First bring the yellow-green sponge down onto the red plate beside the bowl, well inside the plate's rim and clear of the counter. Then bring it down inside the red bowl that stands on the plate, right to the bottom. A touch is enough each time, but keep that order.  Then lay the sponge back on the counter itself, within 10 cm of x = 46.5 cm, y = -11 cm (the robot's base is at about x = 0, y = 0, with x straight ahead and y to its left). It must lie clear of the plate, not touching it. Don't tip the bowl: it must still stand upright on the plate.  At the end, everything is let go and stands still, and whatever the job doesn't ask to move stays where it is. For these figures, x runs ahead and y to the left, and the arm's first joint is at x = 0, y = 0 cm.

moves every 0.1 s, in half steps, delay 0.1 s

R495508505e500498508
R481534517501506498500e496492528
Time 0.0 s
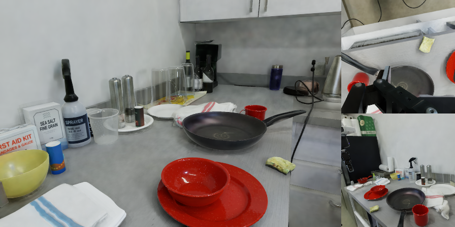C518 R611503398487599502437493422085e696444305

R457572534503514497500e492482558
R431618547505522495500e481474590
R408658547506524493500e465466617
R391688532508526492500e444464632
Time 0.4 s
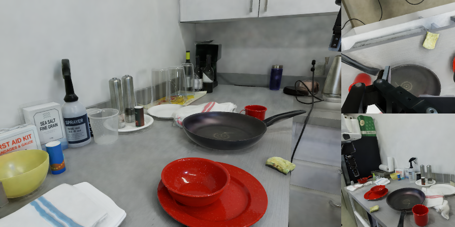C518 R603515403488599505431495428085e693442313

R383702511510524493500e423464634
R384704484512522495500e403470622
R392692461513518499500e392476604
R409672445512514503500e390482581
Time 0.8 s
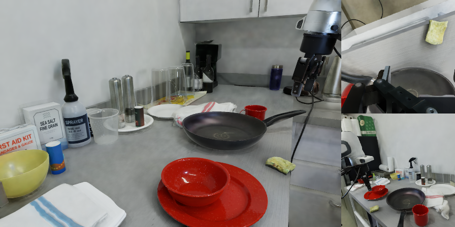C518 R585546402491599511423500436085e683438330

R430644439509512507500e398488559
R450610442507508506500e414494538
R470570460505506505500e442496523
R483536481503504505500e468498512
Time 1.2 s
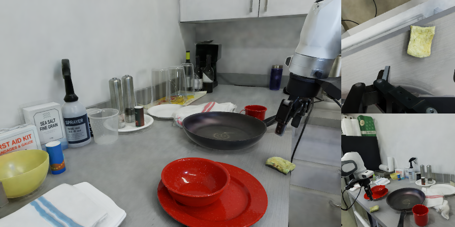C518 R576566391490598514421501439085e670436339

R490512497
R496500505
R498496506
R497496503
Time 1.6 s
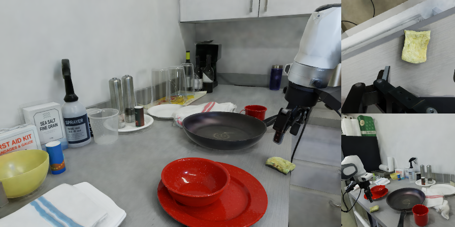C518 R576568391489598514420500440085e666436340

R498496501
R498496499
hold
hold
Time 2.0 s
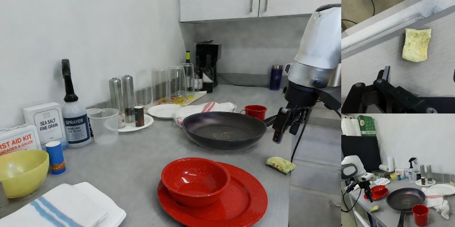C518 R575568391488598515420500440085e666436340

hold
hold
hold
hold
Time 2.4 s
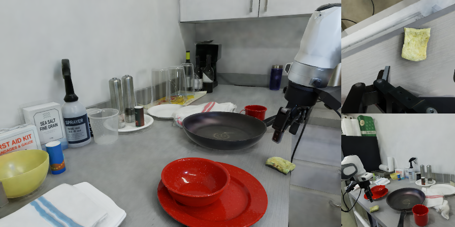C518 R575567391488598515420500440085e667436340

hold
hold
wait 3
R500528500
R500554500501504498500
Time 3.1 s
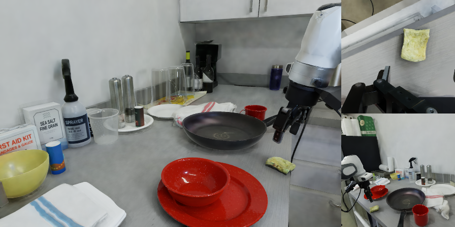C518 R575568391488598515420499440085e666436340

R500552500
R499562504
R495562505
R494562507
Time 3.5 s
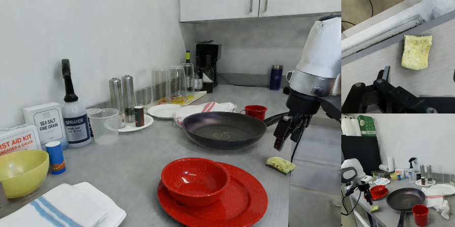C518 R576574390488598515420499441085e660436340

R494560507
R495546509
R497540512
R497534512
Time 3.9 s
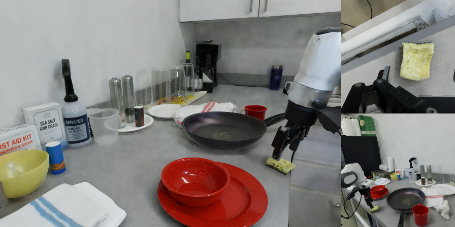C518 R576581389488598515418499442085e651436340

R499530512
R499530512
R499530510
R497530510
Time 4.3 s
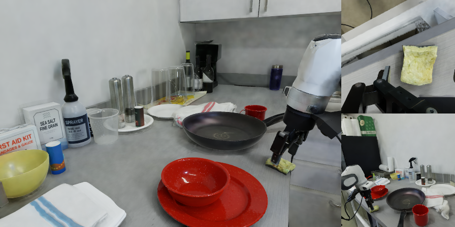C518 R576584390488598515418499442085e645437339

R498526508
R498522508
R498516508
R500512508
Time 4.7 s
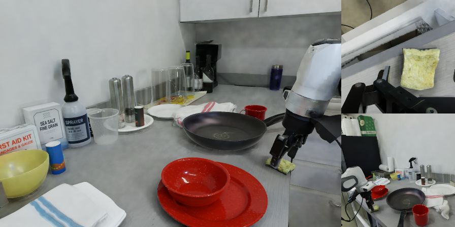C518 R576586390489598515418499442085e642437338

R499508510
R497508510
R500508508
R500506508
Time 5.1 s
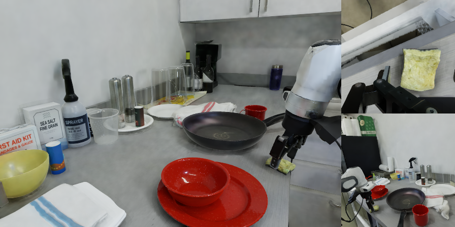C518 R576587390488598515419499442085e640438338

R500504508
R498500506
R496498505
R497496503
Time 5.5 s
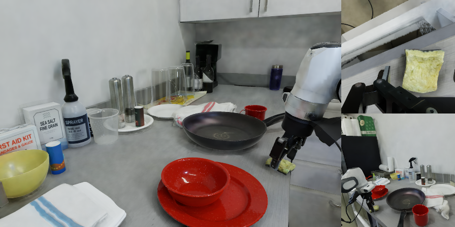C518 R576588391489598516419500441085e639438338

hold
hold
hold
hold
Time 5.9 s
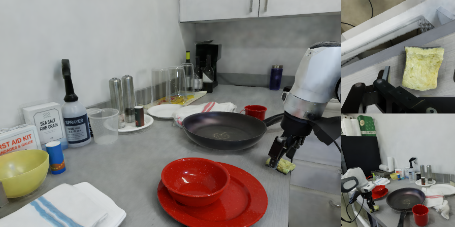C518 R575587391489598516419500441085e639438338

R501500498500502500460
R501500498500502500460
R501500498500502500460
R501500498500502500460
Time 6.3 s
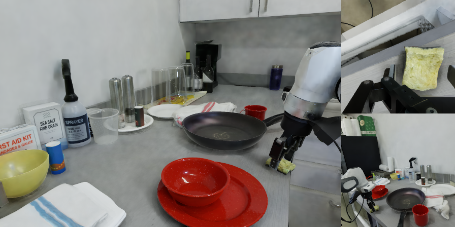C518 R575587391489598516419500441062e639438338

R501500498500502500460
R501500498500502500460
R501500498500502500460
R501500498500500500460
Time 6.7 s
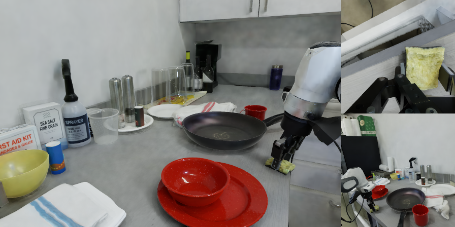C518 R575587391489598516418500442046e639438338

R501500498500500500460
hold
hold
hold
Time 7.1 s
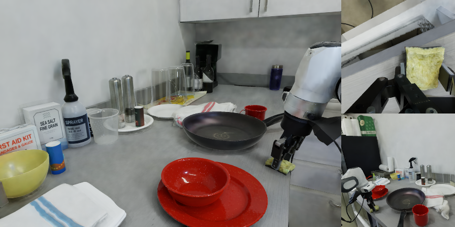C518 R575587391489598516418500442046e639438338

hold
R499472496499492498490
R499444496497484497490
R485418481495472495490
R472402467491462495490
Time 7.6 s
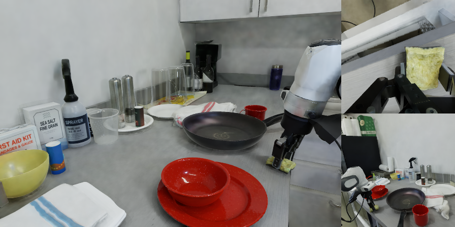C518 R575584391491598516423503436046e644437339

R455414448489456495490
R444436434490450493490
R454462443493460494490
R450482440492460492490
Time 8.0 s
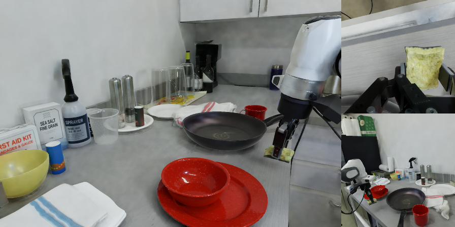C518 R568573383490599511438503422046e655436340

R445492439493458490490
R453494452492466492490
R445496451494462490490
R442498448495458488490
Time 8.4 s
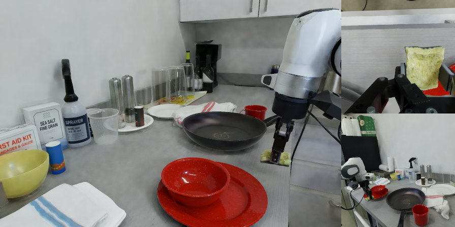C518 R562572374492599506453502412045e653436339

R450500457496466491490
R446500456496466491490
R449502459496468491490
R453502460494468490490
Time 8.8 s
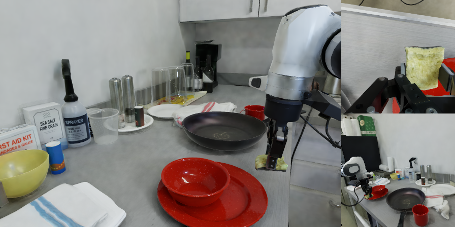C518 R555572367495600503468502405045e647436336

R459502468496474493490
R464502473496476493490
R469502477495480495490
R471500477495482495490
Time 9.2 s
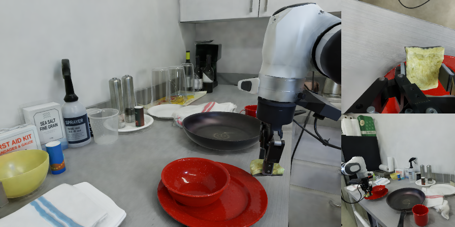C518 R550572363498600502480502402045e642437333

R475500478497484495490
R475500478497486497490
R477502479495488496490
R477502479495488496490
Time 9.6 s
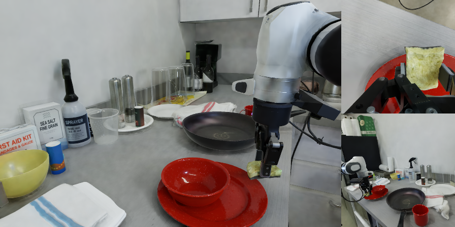C518 R548572360499600502485502401045e640437331

R480502482495488496490
R483502487497492497490
R486502490497494497490
R490502491496496499490
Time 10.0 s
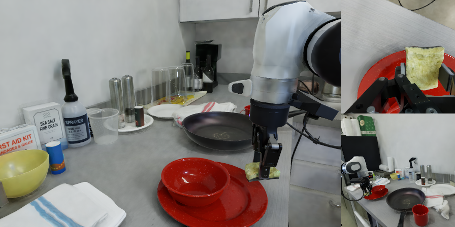C518 R547572359500600502489502401045e638437330

R490502491494496498490
R490502491494496498490
R491502493
R494502498
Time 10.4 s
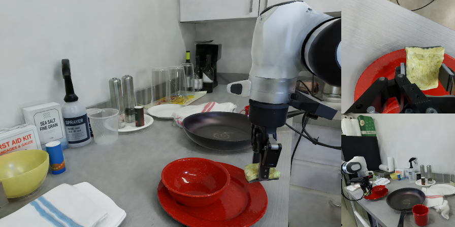C518 R546572358500600500490500400045e637438329

hold
hold
R503500505
hold
